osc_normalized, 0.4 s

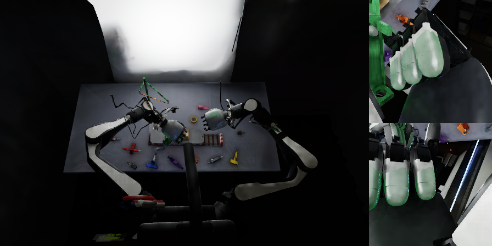R 380 -169 212, -2 -18 -98, 16 -97 18, 85, tips 25 125 70, 31 14 81, 15 70 -3, 30 67 -19, 44 66 -31. L 370 37 105, 26 -22 -94, -64 -77 1, 27, tips 8 -100 86, 6 -47 89, 16 -80 19, 36 -79 13, 54 -79 7. Camera -132 25 1203, 46 -3 -89, -1 -100 2

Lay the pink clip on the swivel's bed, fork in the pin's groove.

[0.000, 0.000, 0.000, 0.000, 0.000, 0.000, -0.85, 0.000, 0.000, 0.000, 0.000, 0.000, 0.000, 0.000, 0.000, 0.000, 0.000, 0.000, 0.000, 0.000, 0.000, 0.000, 0.001, -0.005, -0.006, -0.004, -0.009, 0.000, 0.11, -0.005, -0.034, 0.005, -0.002, 0.015, 0.004, 0.000, 0.000, 0.000, 0.000, 0.000, 0.000, 0.000, 0.000, 0.000]
